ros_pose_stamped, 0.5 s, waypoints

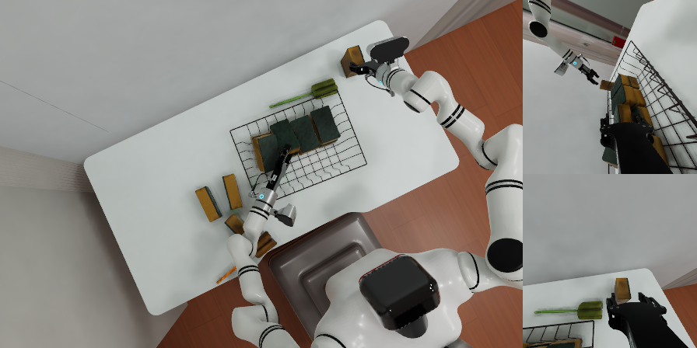R 557 -342 145, 56 -11 -82, -20 -98 0, 61. L 430 -8 92, 57 -79 -23, -32 4 -94, 59. Camera 329 139 1225, 7 -4 -100, -49 -87 0
right_pose: {position: {x: 0.5573, y: -0.3420, z: 0.1445}, orientation: {x: 0.949, y: -0.095, z: 0.299, w: 0.030}}
right_gripper: {position: 0.0605}
left_pose: {position: {x: 0.4302, y: -0.0081, z: 0.0922}, orientation: {x: -0.329, y: 0.712, z: -0.610, w: 0.117}}
left_gripper: {position: 0.0590}

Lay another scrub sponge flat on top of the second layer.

right_pose: {position: {x: 0.5572, y: -0.3420, z: 0.1445}, orientation: {x: 0.949, y: -0.095, z: 0.300, w: 0.030}}
right_gripper: {position: 0.0620}
left_pose: {position: {x: 0.4058, y: -0.0025, z: 0.1398}, orientation: {x: -0.345, y: 0.710, z: -0.604, w: 0.107}}
left_gripper: {position: 0.0620}
